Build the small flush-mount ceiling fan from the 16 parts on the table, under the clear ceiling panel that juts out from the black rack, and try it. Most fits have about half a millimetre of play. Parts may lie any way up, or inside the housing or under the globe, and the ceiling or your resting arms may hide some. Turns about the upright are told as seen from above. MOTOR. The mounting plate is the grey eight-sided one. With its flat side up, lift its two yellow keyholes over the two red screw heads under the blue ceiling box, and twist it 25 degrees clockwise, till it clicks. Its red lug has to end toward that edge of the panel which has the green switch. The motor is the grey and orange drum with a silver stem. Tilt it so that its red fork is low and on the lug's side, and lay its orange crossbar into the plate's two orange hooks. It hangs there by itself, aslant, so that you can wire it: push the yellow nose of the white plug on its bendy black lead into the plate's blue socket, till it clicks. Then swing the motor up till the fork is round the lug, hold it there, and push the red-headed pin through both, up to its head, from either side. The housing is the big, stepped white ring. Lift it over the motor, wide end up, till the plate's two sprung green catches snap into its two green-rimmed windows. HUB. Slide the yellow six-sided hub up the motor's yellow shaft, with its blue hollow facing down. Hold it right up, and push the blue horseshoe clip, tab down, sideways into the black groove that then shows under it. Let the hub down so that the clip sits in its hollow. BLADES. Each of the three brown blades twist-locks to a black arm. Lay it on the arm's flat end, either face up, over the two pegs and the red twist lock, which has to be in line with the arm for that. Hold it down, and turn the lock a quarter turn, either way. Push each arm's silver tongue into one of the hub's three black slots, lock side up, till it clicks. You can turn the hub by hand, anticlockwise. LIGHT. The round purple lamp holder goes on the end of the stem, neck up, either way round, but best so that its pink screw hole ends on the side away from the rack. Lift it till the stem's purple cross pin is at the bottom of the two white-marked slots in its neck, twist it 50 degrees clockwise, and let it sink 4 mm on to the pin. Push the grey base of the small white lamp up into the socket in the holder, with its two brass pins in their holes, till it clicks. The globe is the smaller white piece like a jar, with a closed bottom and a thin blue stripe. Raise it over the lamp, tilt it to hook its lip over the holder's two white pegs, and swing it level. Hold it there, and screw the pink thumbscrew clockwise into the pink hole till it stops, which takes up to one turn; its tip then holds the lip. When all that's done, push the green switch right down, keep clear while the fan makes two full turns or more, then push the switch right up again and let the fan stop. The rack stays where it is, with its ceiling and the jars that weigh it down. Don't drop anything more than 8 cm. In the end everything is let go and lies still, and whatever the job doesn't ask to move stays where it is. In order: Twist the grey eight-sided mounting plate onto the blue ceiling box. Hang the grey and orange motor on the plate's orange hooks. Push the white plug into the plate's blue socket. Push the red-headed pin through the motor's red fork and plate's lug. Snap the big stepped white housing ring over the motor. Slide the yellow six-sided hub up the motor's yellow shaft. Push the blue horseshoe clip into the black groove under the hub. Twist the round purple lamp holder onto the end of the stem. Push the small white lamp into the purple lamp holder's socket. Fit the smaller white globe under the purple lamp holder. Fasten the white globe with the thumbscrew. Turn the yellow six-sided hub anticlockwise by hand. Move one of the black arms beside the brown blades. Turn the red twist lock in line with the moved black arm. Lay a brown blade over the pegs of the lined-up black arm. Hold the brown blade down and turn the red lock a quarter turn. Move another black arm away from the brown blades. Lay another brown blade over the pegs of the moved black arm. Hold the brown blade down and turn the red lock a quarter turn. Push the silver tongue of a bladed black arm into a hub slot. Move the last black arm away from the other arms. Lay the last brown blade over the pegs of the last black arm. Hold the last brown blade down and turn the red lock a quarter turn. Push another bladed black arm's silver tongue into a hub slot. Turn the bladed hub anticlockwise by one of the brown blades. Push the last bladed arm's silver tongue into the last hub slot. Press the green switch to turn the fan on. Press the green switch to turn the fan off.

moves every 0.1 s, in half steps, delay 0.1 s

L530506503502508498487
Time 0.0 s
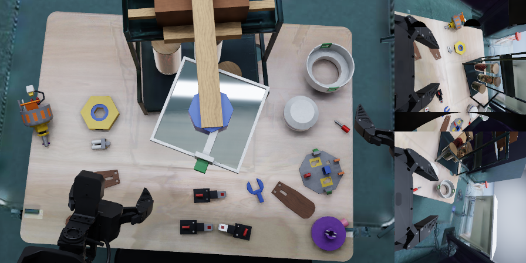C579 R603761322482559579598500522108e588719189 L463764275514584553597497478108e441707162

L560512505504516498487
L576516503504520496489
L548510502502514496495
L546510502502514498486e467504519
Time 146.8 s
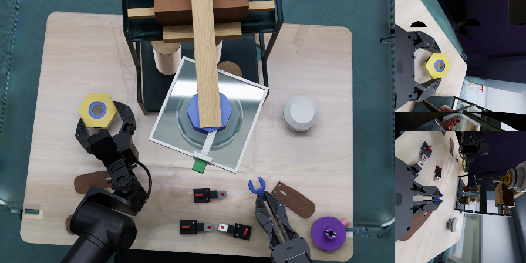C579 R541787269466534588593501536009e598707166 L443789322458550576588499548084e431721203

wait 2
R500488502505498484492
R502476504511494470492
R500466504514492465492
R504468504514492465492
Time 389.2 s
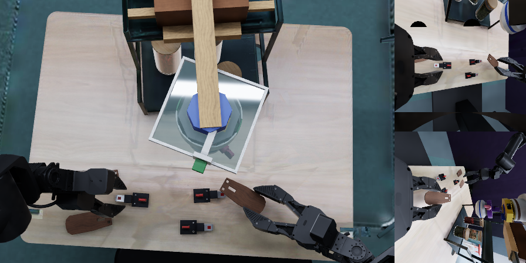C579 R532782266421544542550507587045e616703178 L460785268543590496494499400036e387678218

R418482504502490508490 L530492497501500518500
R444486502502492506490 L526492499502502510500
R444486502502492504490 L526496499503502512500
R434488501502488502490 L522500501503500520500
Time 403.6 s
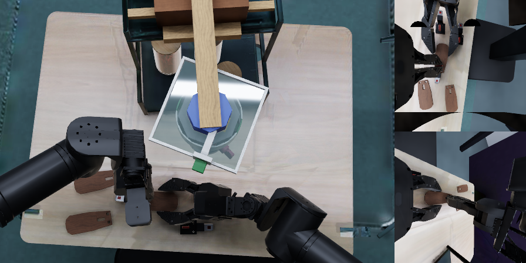C579 R481797266418558504505500600049e591719210 L470796267501598479400500495005e411698247

L502502502502540500496
L502502502500524500496
L502502502500506500496
hold
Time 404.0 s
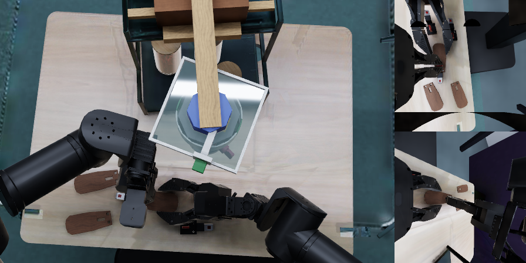C579 R480797266418558504505500600049e591719210 L471796268497598479401500516005e415698251

hold
L500500500500500500514
L500500500500500500506
L500490500500500500512
L500480502500500500507
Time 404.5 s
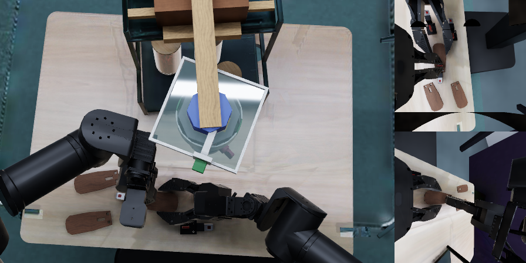C579 R480797266418558504505500600049e591719210 L471796267497598479401500516012e415698251

L502450508500500500505
L505424512
L505448514
L504484508
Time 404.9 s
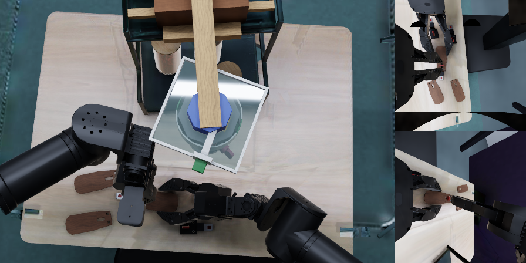C579 R480797266418558504505500600049e591719210 L470786268497598478401500515017e412695251

hold
hold
R500500500500500500509 L490500502498486496507
R500500500500500500509 L480500505494470492507
R504478500500500500510 L468502507490462490511
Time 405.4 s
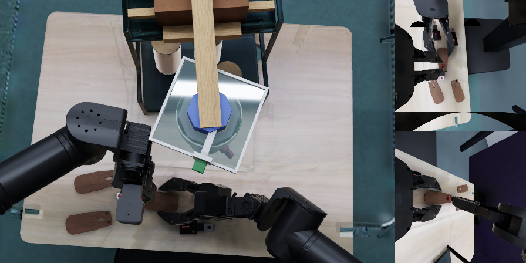C579 R481797266418558504505500600053e592719210 L470785269501597477400503509021e410694250

R510456500500500500505 L470504507490462490508
R528448501498498498484 L466504507492462492511
R546456500496498496482 L468502505492462492508
R564472505496496490480 L472502505492466492512
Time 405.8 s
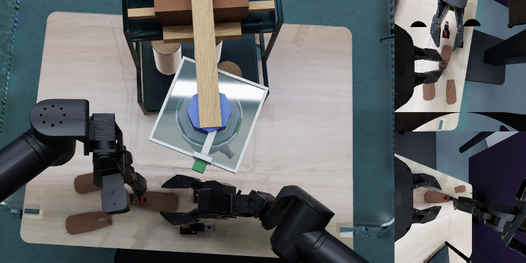C579 R484789266419559503505501600052e597717209 L465785270514595473402510482032e404691245

R572488505495494488489 L476504505492472494509
R566494507495496488494 L480504505494476494506
R568496509497496486500e547474518 L478502505494474494508
R570496507501494486500e549472520 L476502505494472494506
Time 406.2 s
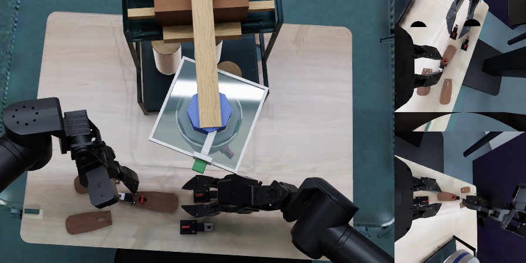C579 R497787267424565499502504600037e606714210 L461786270525593471408513462042e400688241

R568498507501492486500 L478504505494476494505
R566500505501492486500 L478502503494476494508
R569498511505492484500 L478502503494474494507
R567500513507492484500 L476504505494476496505
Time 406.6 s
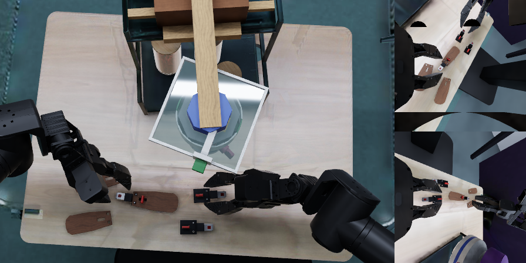C579 R511787269431572496498503600037e614709213 L457786271535590473417515446050e397686238

R536498506504494492500 L476504505492472494508
R512500499 L472502507492464492507
L464504506490462492510
L466504503490464490506
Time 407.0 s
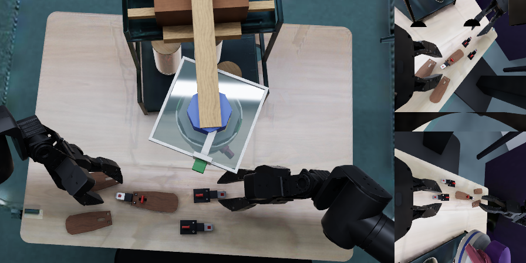C579 R517786271435576496495500600037e617706214 L453786272545586476432516428059e394684235

L468506503490464490500
L466506503490462492500
L466504503490462492500
L466504503490464492500
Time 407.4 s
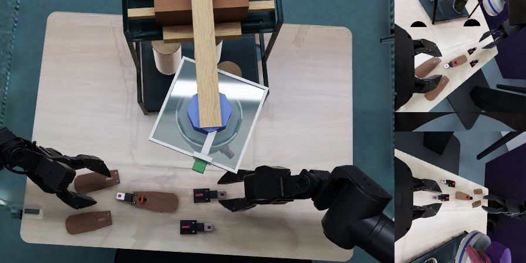C579 R517786270435576496495501600037e617706214 L447786273557581484455514412063e392683231

L466506503490464492500
L468506503492464492500
L466506503492464492500
L468504503490464490500
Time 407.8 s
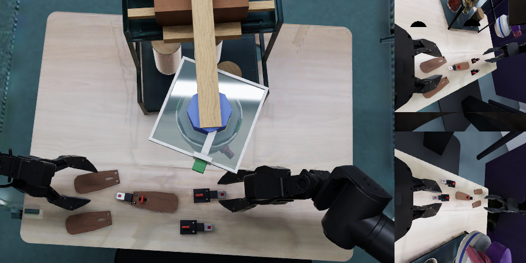C579 R517787270435576496494501600037e617706214 L442786275565576495481510402063e390681227

L470504501490466492500
L472504501492472494500
L478504499494478496500
L488504499496488498500
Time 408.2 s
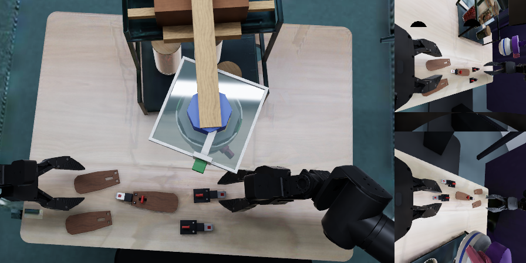C579 R517787270435576496494501600037e617706214 L437787276569572506503504400063e389681224

L490502498496490498500
L490502502496488496500
L486504501496486498500
L486504499498486496500
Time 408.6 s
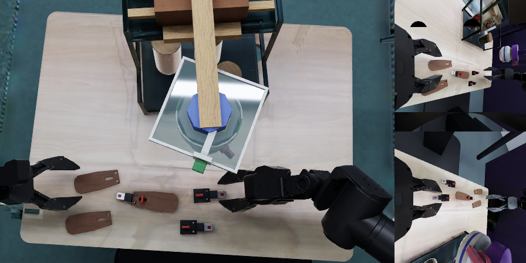C579 R517787270435576496494501600037e617706214 L435787277570571510512502401063e388681223

L488502499496486496500
L490504498496490498500
L498502498
hold
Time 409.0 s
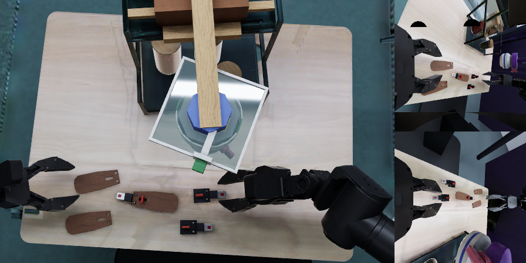C579 R517787270435576496494501600037e617706214 L433787277570570514520499402063e388680222

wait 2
R490518498
R482532499
R478532497
R480524499500502500500
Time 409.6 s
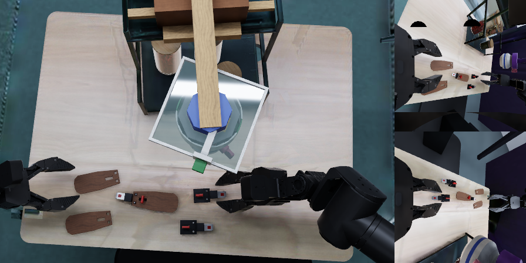C579 R516791270435576496494501600037e615707214 L433787277570570514520499402063e388680222

R484520501
R486518499
R488514501
R488510501
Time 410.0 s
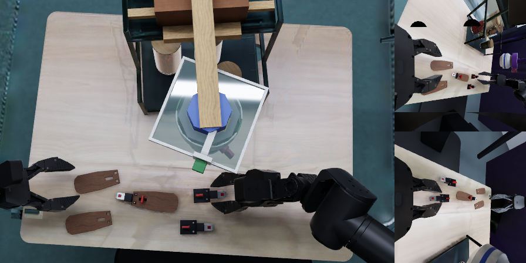C579 R513795269436576496495501600037e612709215 L433787277570570514520499402063e388680222

R488508503
R488510503
R486510503
R490506502502500500482
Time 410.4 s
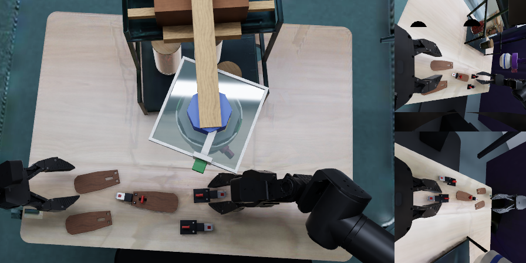C579 R512797269436576496495501600037e610710215 L433787277570570514520499402063e388680222

R494500502502500500482
R498498502502500500486
R498498500500500500495
hold
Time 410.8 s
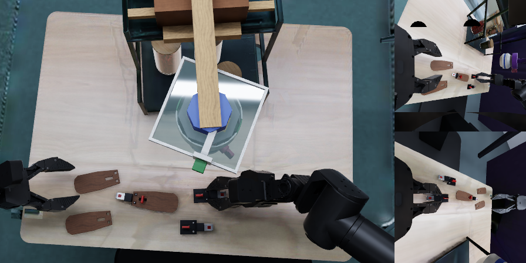C579 R511798269436576496495501600020e610711215 L433787277570570514520499402063e388680222

hold
hold
R496498500500500500488
R496498500500500500488
R498500500500500502488
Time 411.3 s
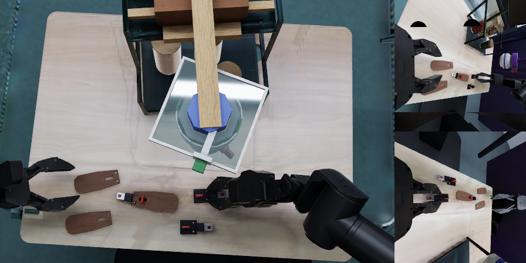C579 R511798269436577496495501600020e610711215 L433787277570570514520499402063e388680222

R498500500
hold
hold
hold
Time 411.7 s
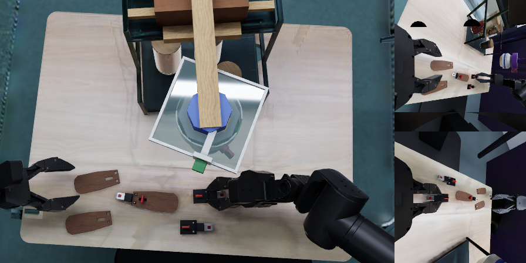C579 R511798269435576496495501600020e610711215 L433787277570570514520499402063e388680222

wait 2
R500472500
R502446500
R528450491502506500490
R555470480502512500490
R549492476500508500490
